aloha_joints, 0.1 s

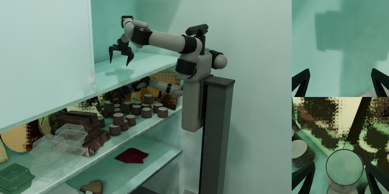R joints -7 9 -20 -103 -1 40 -25, 585 16 131, 64 60 -48, 68 -73 0, 74. L joints -100 54 -67 -106 103 82 12, 395 151 430, 29 2 -96, -66 -72 -22, 89. Camera -742 1469 858, 55 -76 -34, -81 -59 0
[-1.751, 0.942, -1.170, -1.847, 1.805, 1.438, 0.207, 0.99, -0.120, 0.156, -0.355, -1.806, -0.009, 0.696, -0.444, 0.83]

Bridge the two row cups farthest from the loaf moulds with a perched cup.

[-1.751, 0.942, -1.170, -1.847, 1.805, 1.438, 0.207, 0.99, -0.138, 0.135, -0.349, -1.756, -0.013, 0.671, -0.451, 0.83]
